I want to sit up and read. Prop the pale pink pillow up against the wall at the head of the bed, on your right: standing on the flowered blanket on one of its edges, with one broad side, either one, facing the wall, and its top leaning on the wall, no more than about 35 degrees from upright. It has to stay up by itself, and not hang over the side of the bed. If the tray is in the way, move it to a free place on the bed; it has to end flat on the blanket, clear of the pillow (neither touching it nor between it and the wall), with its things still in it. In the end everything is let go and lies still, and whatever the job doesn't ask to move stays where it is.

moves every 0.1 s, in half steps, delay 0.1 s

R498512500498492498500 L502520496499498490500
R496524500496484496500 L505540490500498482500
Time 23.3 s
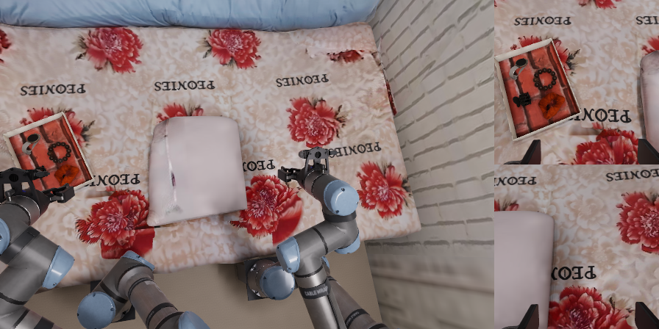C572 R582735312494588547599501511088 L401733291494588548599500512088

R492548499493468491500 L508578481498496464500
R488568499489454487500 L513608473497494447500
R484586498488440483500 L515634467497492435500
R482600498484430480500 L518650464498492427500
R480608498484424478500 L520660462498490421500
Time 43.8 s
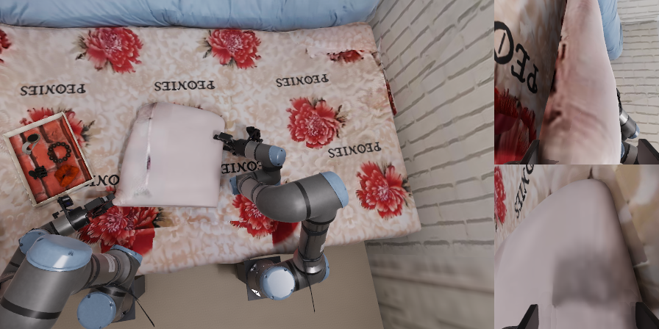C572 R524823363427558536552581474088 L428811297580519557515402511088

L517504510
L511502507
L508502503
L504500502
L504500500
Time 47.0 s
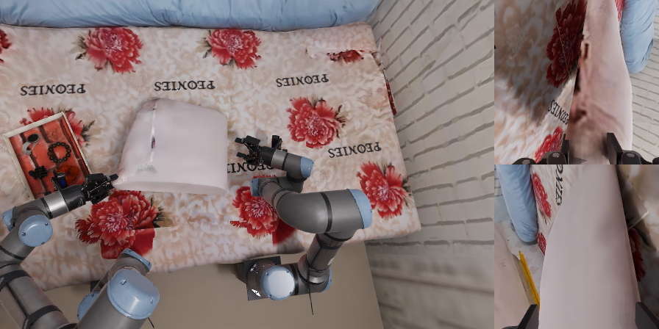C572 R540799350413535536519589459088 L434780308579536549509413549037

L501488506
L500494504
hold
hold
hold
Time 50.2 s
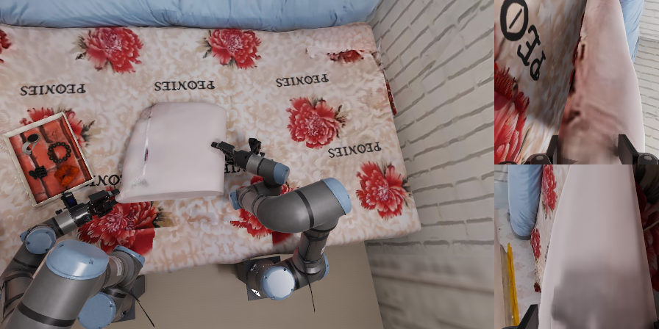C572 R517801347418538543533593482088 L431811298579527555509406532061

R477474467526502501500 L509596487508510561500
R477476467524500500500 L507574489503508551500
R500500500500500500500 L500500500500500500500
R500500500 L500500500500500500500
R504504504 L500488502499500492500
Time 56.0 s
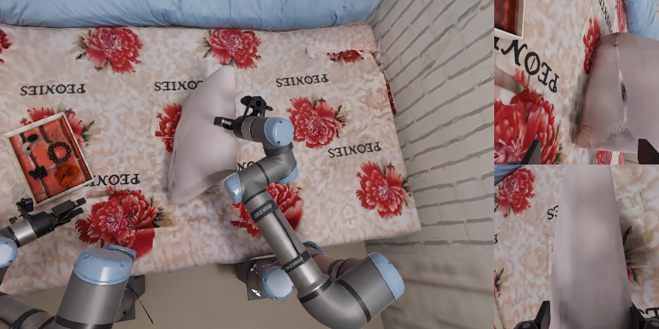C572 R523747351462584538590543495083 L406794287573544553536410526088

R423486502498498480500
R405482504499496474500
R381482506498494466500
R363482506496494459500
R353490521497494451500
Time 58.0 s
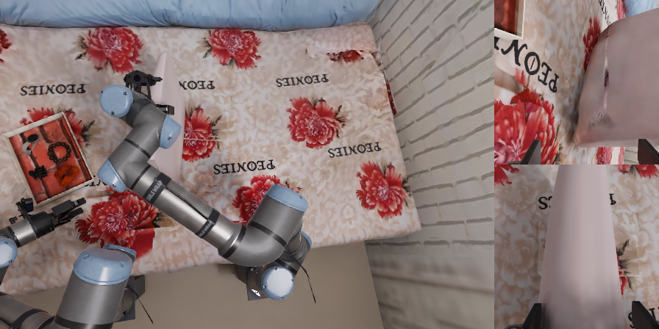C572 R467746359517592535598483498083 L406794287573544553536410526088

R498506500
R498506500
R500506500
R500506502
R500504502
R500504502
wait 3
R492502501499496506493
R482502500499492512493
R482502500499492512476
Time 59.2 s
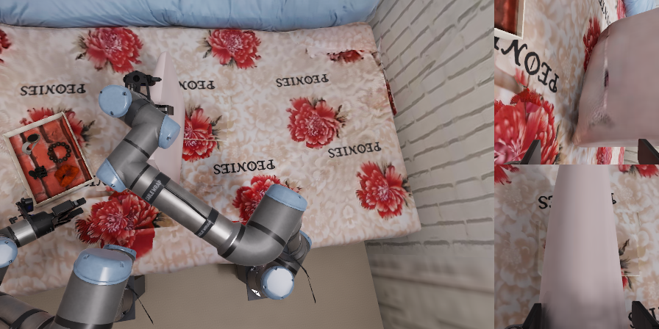C572 R466747359516592535599483498083 L406794287573544553536410526088

R488500499499492510476
R494498499499496508481
R496498500500498504483
R500500500498498502493
hold
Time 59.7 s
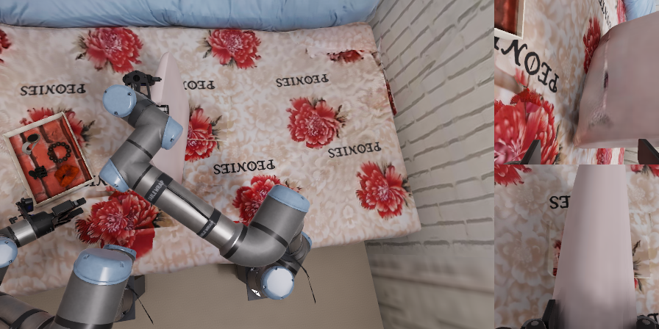C572 R465747359511593535599488501060 L406794287573544553536410526088

hold
hold
hold
hold
hold
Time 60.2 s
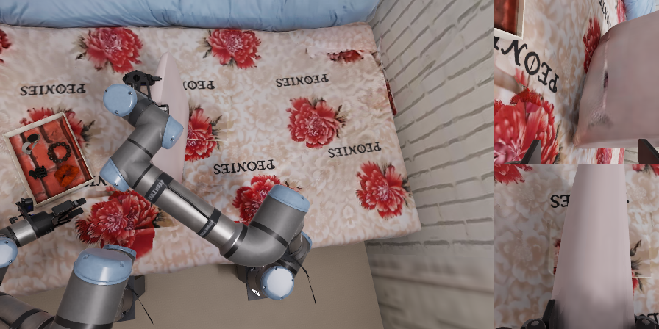C572 R465747359511593534599488502059 L406794287573544553536410526088

hold
R502500500500500500460
R502500500502500500460
R502500500502502500460
hold
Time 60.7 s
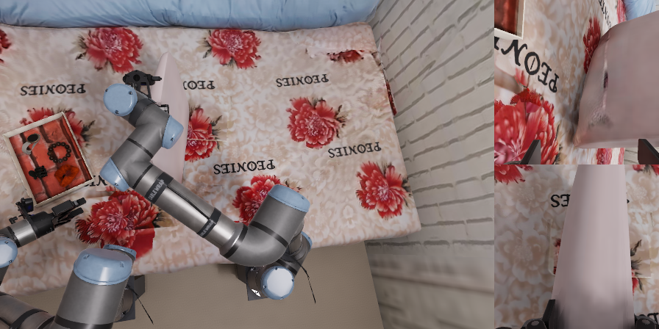C572 R465747359511593534599488502058 L406794287573544553536410526088

R502500500500502500460
R502500500500500500460
R502500498500500500460
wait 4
R508478499503500494490
R514456497505500490490
R545430497508500485490
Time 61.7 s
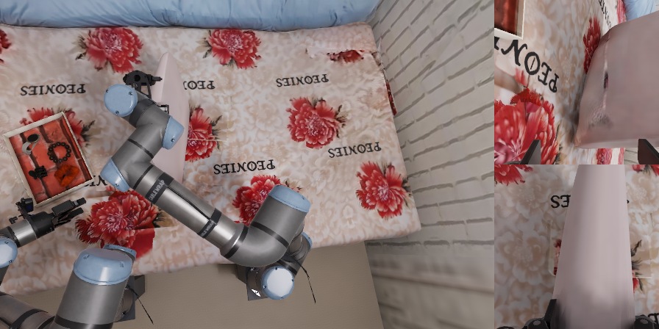C572 R466746359512593534599487502057 L406794287573544553536410526088

R567408495510500481490
R616420490508500485490
R656434484507498489490
R691456480505496494490
R713476478
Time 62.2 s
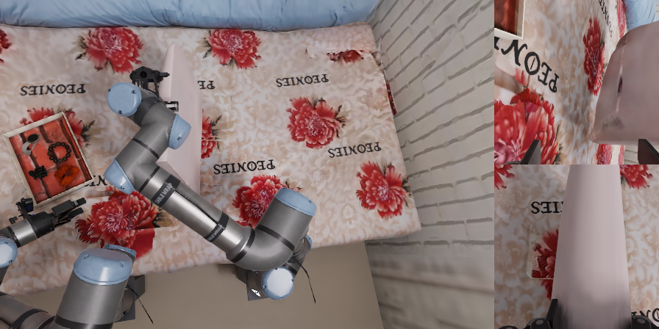C572 R480736358519591537598479502054 L406794287573544553536410526088

R724486477
R728492475
R730494476502496502490
R730496474
R730496474
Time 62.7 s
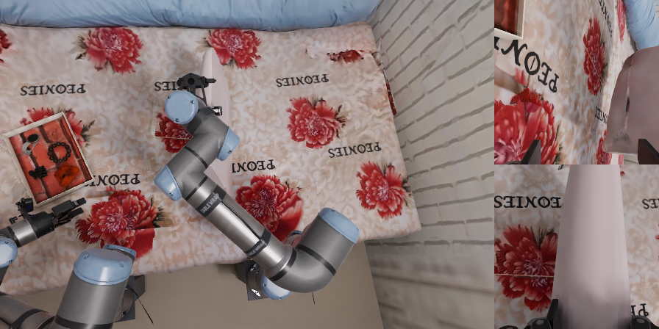C572 R514735354519591538598478503054 L406794287573544553536410526088

R730496474502496502490
R730496474
R730496474502496500490
R730498474
R730498474502496500490
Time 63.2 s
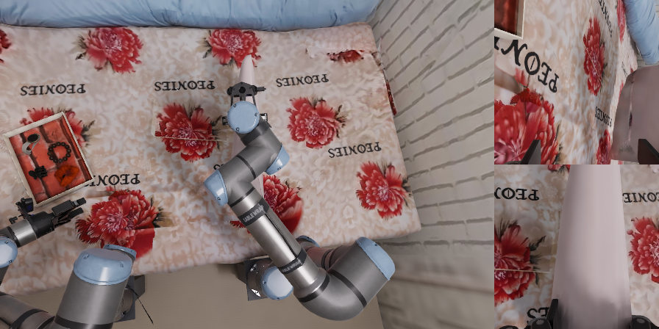C572 R549735351518591538598479505054 L406794287573544553536410526088

R730496474
R728496473502496502490
R728496473
R728496473502494502490
R730496474
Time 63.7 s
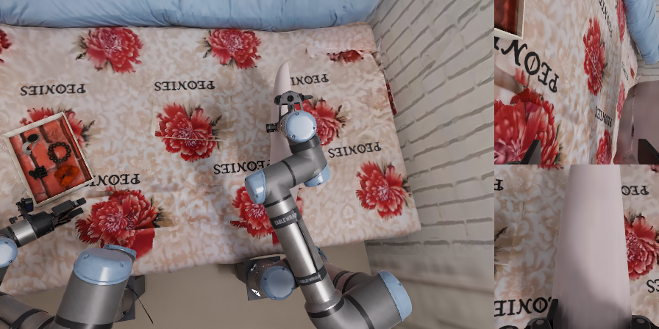C572 R583735347516591538598480507054 L406794287573544553536410526088

R730496474
R730494474502496500490
R730494474
R730496476502496500490
R730494476
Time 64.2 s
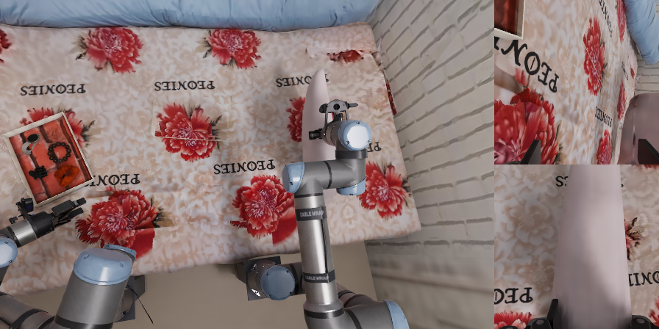C572 R618735344515591538598480509054 L406794287573544553536410526088

R732494476504496500490
R732494476
R730494476502496500490
R728496475
R720502477502496500490
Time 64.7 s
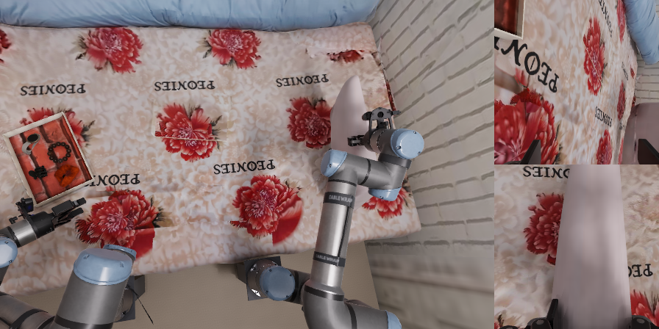C572 R652735340513591539597481511054 L406794287573544553536410526088

R711508478
R697516480
R685522481
R656522484
R630520487
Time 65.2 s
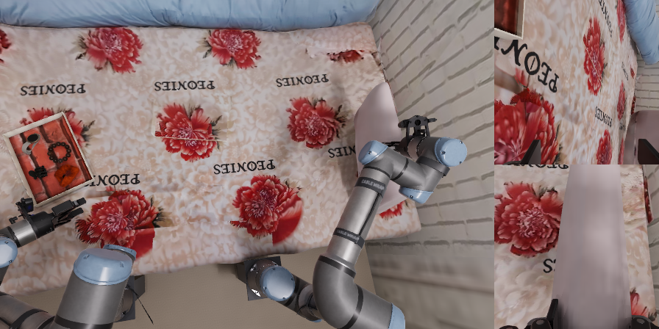C572 R682738337512591539597481513053 L406794287573544553536410526088

R589514491
R557506496
R530500497
R514496499
R508494501
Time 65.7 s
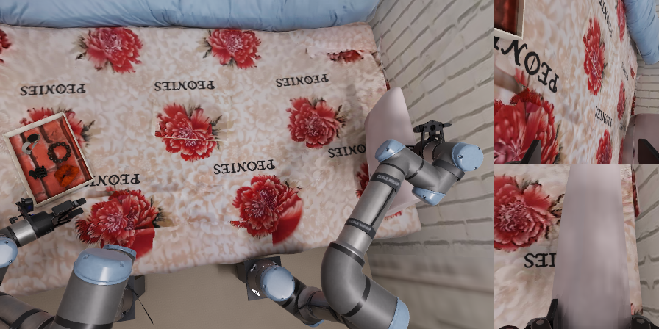C572 R692741336512591539597481513053 L406794287573544553536410526088

R504494502
R502494502
R502494502
R502494502
R502494502
R500494502
R500494502
R500494502
R500494500
R500496500
R500496500
R500496500
R500496500
R500496500
R500496500
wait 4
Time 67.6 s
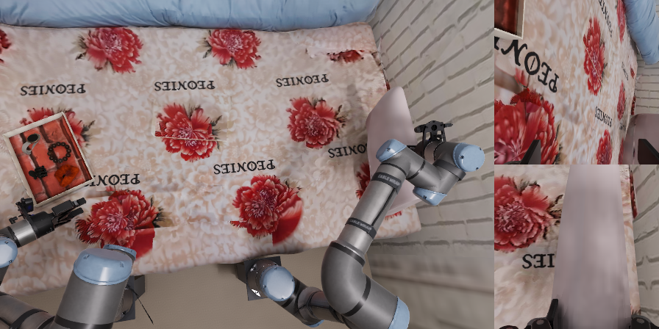C572 R693740336513591540597481512053 L406794287573544552536410526088

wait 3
R496512498494500501490
R494522495490500501490
R492532495490500503490
R494540495490500503490
R496538498494500501527
R498534498496500502527
R508530501496500502528
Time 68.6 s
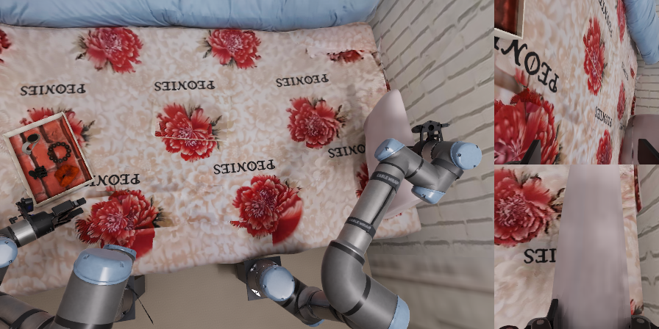C572 R692743335513592536597482513053 L406794287573544552536410526088

R518528502498500500528
R541520508498500502526
R563512513500500504510
R584502519500498504500
R596494522499498506500
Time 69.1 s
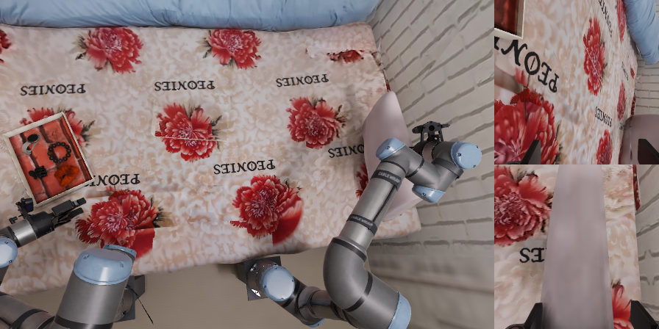C572 R698745337512592536598482513082 L406794287573544552536410526088

R604490523499496506505
R606488525499496508505
R606492523499496506506
R604496523499496506506
R599502518
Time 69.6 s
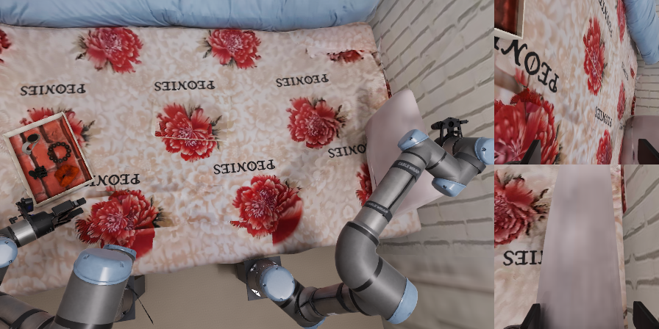C572 R713742340509592537598484515087 L406794287573544552536410526088

R593508516
R587514513
R581518512
R579520510
R577522510
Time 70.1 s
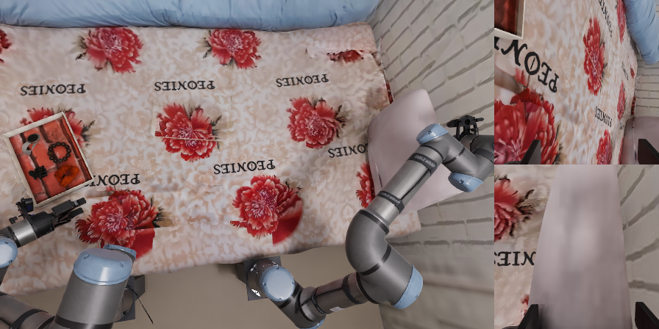C572 R727742343508592537598485515088 L406794287573544552536410526088

R577522510
R575522510
R571522509
R570522507
R552520505
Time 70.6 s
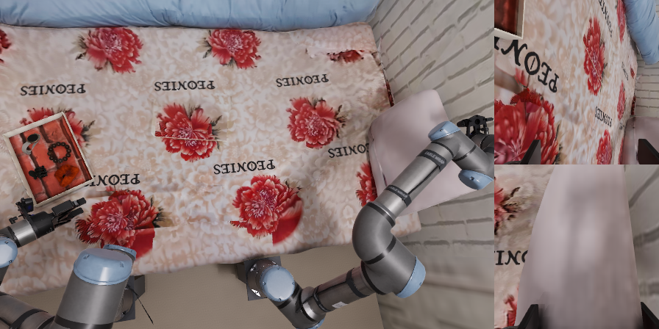C572 R738744344508592537598485515088 L406794287573544552536410526088

R534516504
R518514502
R508512501
R504510500
R500508500
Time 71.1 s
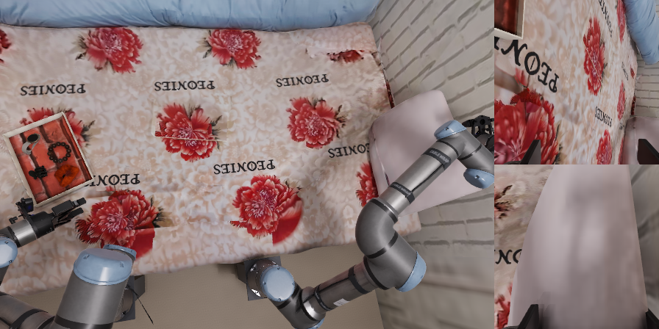C572 R742745345508593537598485515088 L406794287573544552536410526088

R498508500
R498506500
R496506500
R496506500
R496506500
R496506500
R496506500
R496506500
R496506500
R498502500
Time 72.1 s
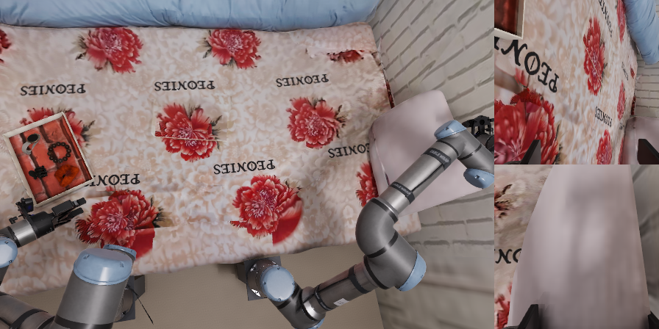C572 R742746345507593537598486515088 L406794287573544552536410526088

hold
R500496500
R500496500
R500496500
R500496500
R500496500
R500496500
R500496500
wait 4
R501488494
R499476488
R500464482
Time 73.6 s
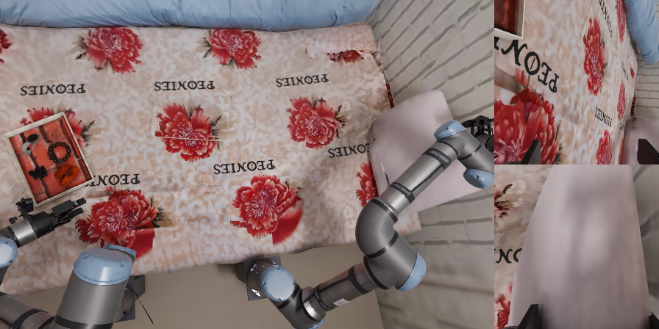C572 R742745345508593537598486516088 L406794287573544552536410526088

R500458476
R496444461
R493434449
R479422431
R466414418
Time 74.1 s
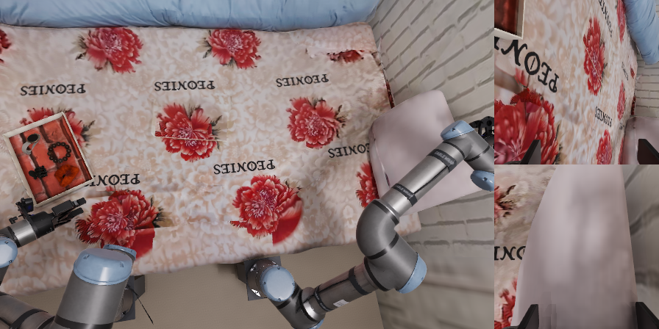C572 R742737339508593537598486516088 L406794287573544553536410526088

R429426410
R393440406
R365456407
R347466410
R359476423
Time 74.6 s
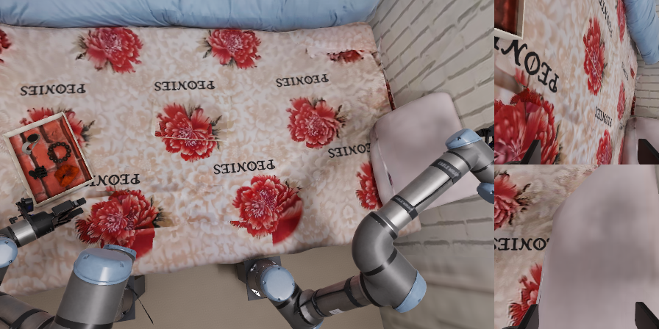C572 R728727326508593537598486516088 L406794287573544553536410526088

R378484435
R416492455
R449498473
R473500485
R487502493
